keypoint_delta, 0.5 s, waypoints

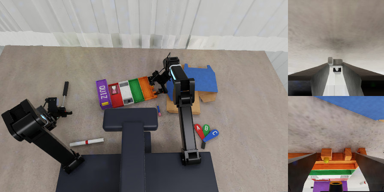R 76 926 575, -50 85 -16, 28 -1 -96, 77. L -481 909 426, -4 64 77, -100 -1 -4, 22. Camera 945, 1 87 49, 100 -1 0

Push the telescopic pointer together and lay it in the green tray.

R476503494495495509492497499 L509432501521504497477503495
